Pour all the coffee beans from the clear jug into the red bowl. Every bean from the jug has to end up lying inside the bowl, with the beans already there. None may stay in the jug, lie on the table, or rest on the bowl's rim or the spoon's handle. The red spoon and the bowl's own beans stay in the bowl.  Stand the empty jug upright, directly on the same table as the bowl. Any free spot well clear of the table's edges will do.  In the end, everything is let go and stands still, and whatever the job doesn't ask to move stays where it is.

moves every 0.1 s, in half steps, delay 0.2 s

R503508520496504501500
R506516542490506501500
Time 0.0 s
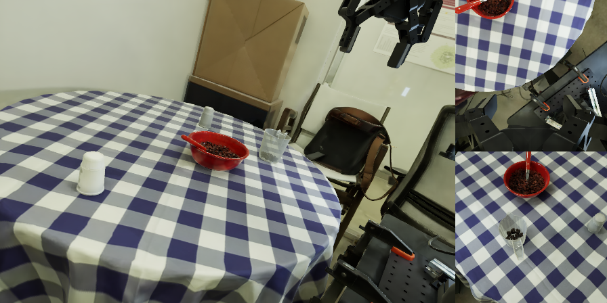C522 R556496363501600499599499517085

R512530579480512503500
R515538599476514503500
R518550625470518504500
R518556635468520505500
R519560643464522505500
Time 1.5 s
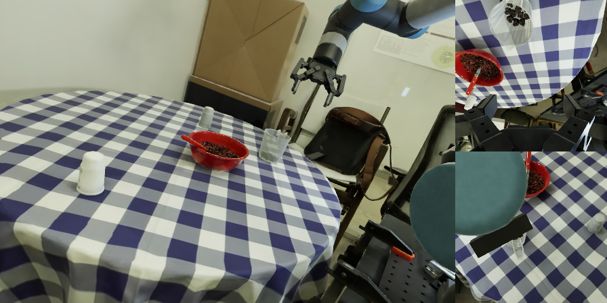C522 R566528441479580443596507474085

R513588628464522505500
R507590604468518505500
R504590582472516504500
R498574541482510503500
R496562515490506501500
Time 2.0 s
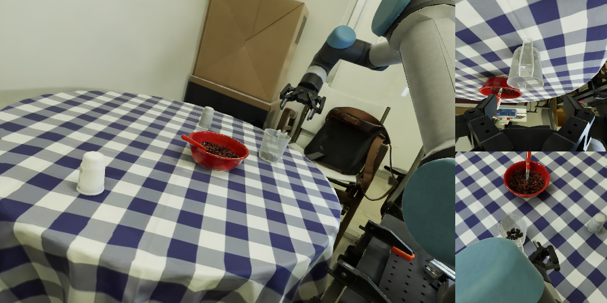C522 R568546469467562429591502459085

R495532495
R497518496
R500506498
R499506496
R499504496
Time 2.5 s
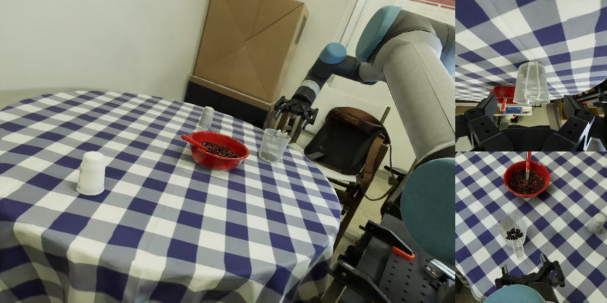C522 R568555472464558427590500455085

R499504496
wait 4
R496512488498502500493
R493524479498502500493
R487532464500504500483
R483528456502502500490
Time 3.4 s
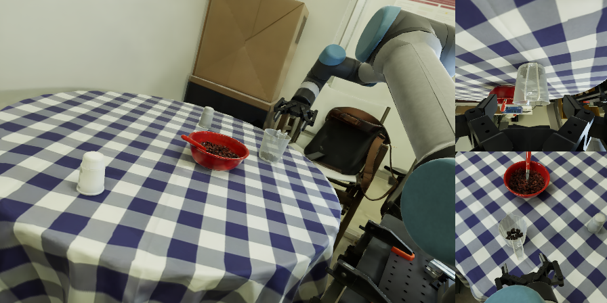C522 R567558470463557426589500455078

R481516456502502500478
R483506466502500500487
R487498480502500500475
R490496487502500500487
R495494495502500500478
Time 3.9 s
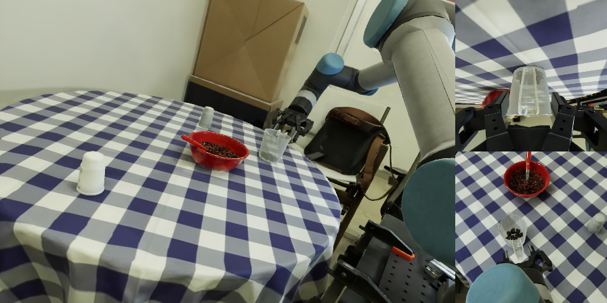C522 R564563462462557427589499453055

R498492498502500500489
R498492500502500500481
R498492500502500500491
R498492500502500500469
R498492500502500500477
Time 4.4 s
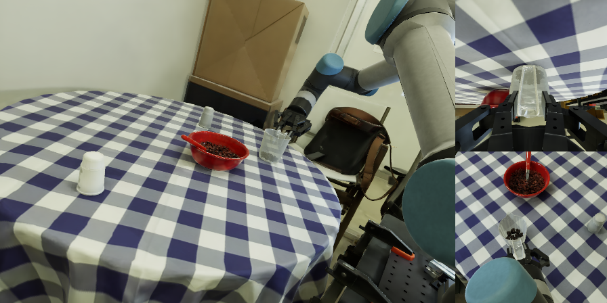C522 R563563461462557427588499453023

R498494500500500500477
R500496500500500500477
hold
hold
hold
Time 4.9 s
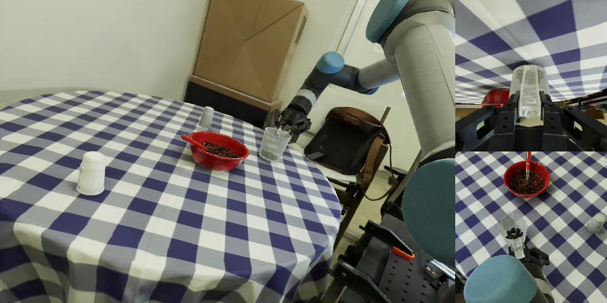C522 R563562461462557427588499453023

hold
R498488498
R495474497500502500490
R484456484504516499490
R476446471506528497490
R459444454517542489490
R450448447524546482490
R444456450530540473490
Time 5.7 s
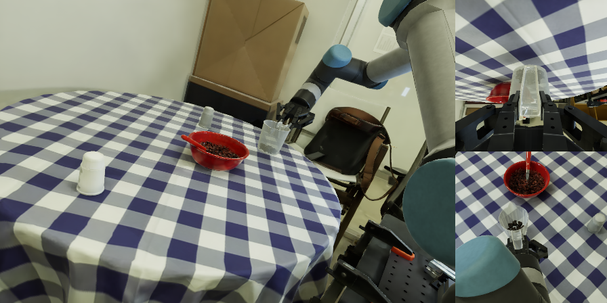C522 R560555457455560433583500444023

R448460459530530471490
R460470476525516474490
R471478482519508481490
R485490494508502489490
R493496495503500495490
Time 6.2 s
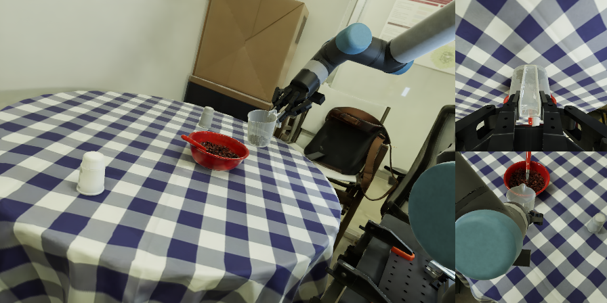C522 R549546448455580460567500425023

hold
hold
hold
hold
R497494496507500491490
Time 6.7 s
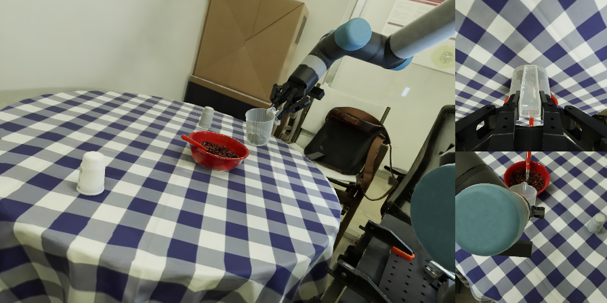C522 R548545447457582462567500425023

R493486493514500484490
R481474483528500468490
R472466476537500460490
R463464467543500451490
R461468465543500451490
R456474460543500451490
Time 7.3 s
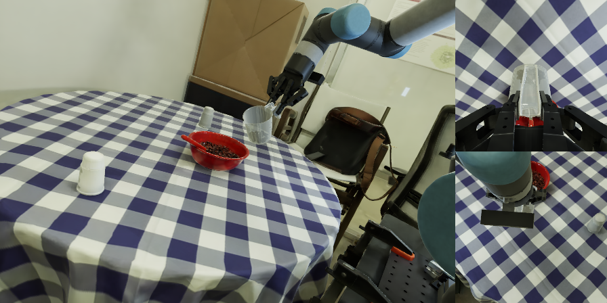C522 R543540444478596480567500425023

R453478458544500453490
R451484457544500453490
R449488457543500451490
R449492455543500451490
R449496455543500451490
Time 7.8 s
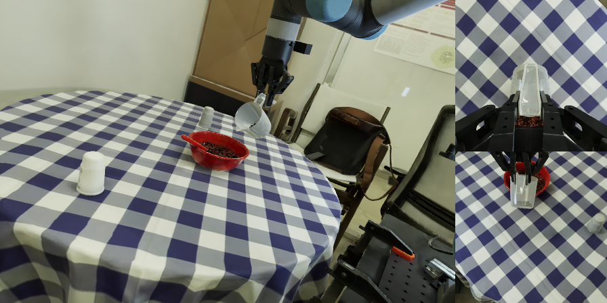C522 R534536435512599510566500425023

R453504456538500456490
R456506462535500461490
R463508469530500467490
R468508474526500470490
R474508477523500474490
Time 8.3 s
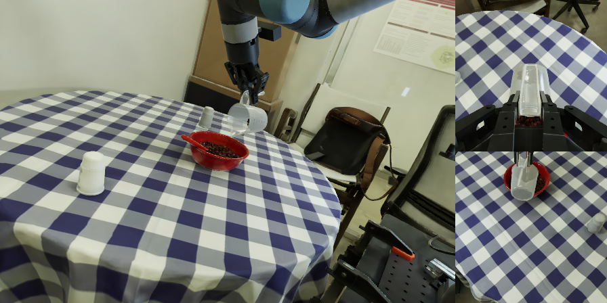C522 R524535426544581539566500425023

R477506481521500477490
R479504483519500479490
R478504485519500479490
R477506483517500479490
R477508483519500479490
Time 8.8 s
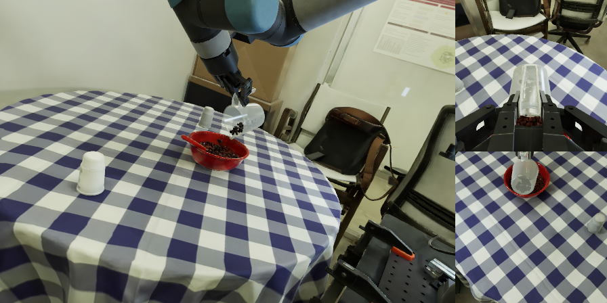C522 R518536421558564551566500425023

R479510483519500477490
R480510485519498477490
R480512485519498479490
R480512485519500479490
R484510490512500486490
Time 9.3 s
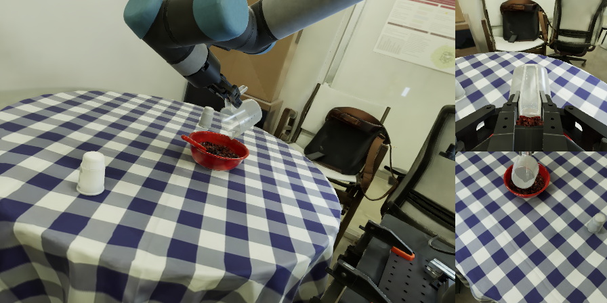C522 R514537417567545559566500425023

R492506497505500493490
R498504500
hold
hold
hold
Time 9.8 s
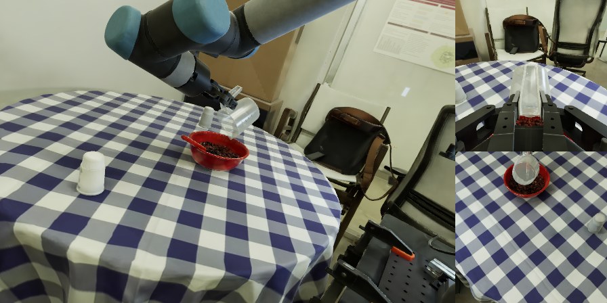C522 R512538416570536562566500425023

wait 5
R505494505495500507490
R512486510488500514490
R526474523474500528490
R537464531465500539490
R551460545457500549490
R558462550453500553490
R565472559452500556490
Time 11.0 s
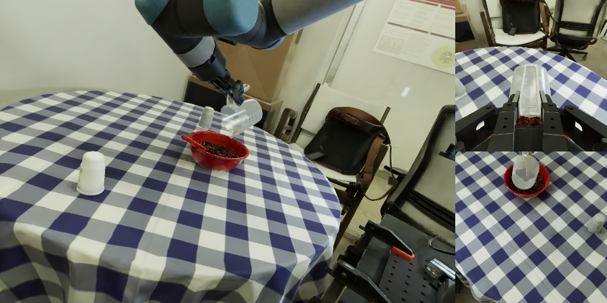C522 R517534421559561552567500425023

R570478561452500558490
R572490564452500556490
R574496562452500556490
R572510562452500556490
R572514564452502556490
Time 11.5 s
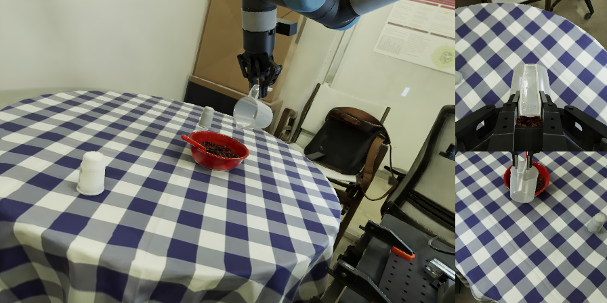C522 R532531434525595521567499426023

R568526563452500556490
R568532561452500556490
R563546555452500558490
R558552554452502556490
R549564545452500556490
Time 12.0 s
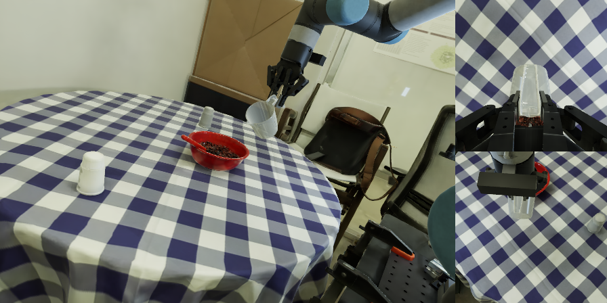C522 R548538447482597483567499426023

R544570540452500556490
R533574530455500551490
R524574523460502546490
R510562513471500535490
R505554507476502528490
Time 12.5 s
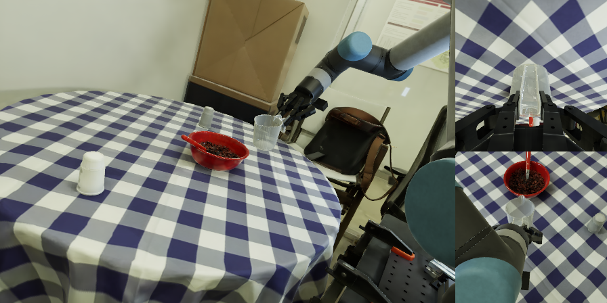C522 R556553455447570452567499426023

R503534504488500514490
R502524502495502507490
R502508502
R500508502
hold
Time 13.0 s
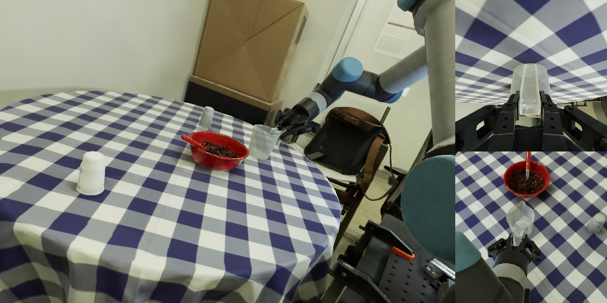C522 R557561455439558445567500425023

hold
hold
hold
R502498502500500500540
R502498502500500500540
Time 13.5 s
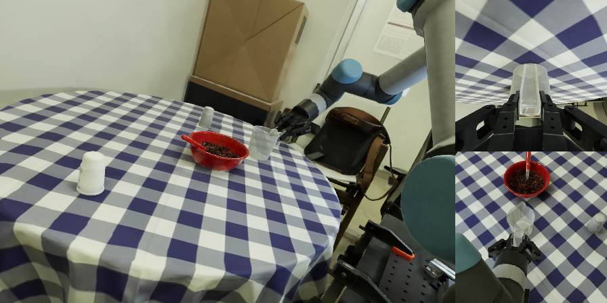C522 R557562456439558445566500425023

R507496505500500500540
R509492509500500500540
R526476523500500500540
R537462533500500500530
R548442539500500500519
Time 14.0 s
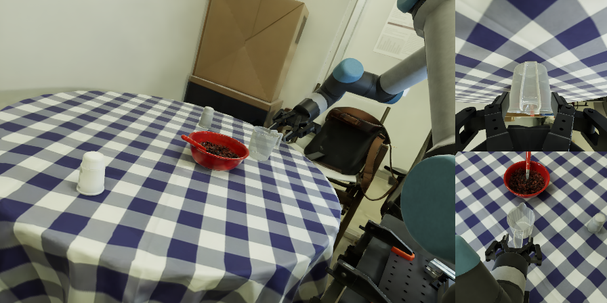C522 R558561457439558446566500425060

R546432540500498500507
R537438529
R526450523
R511474508
R507486505
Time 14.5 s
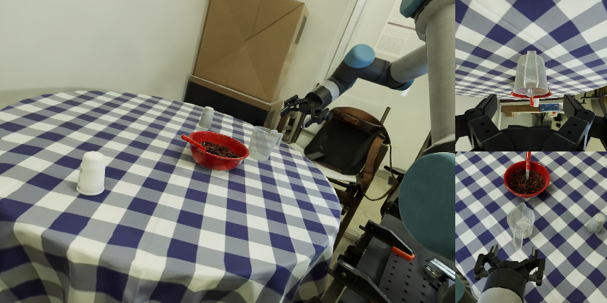C522 R567549465439557445567500425085

hold
hold
hold
hold
hold
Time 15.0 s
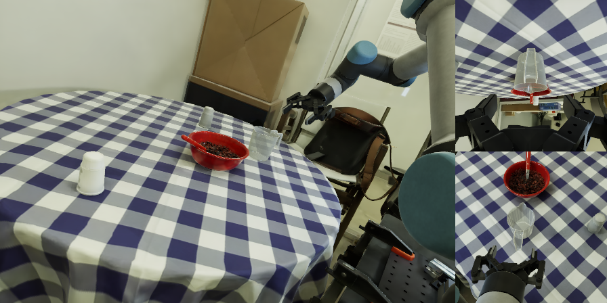C522 R568547466439557445567500426085

hold
hold
hold
hold
hold
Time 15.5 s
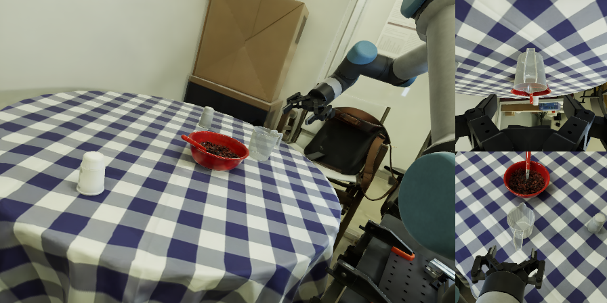C522 R568547465439557445567500426085

hold
hold
hold
hold
hold
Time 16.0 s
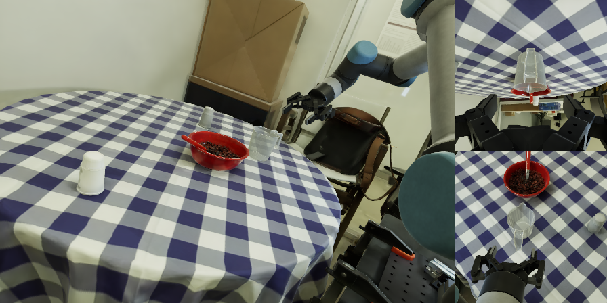C522 R568547465439557445567500426085

done
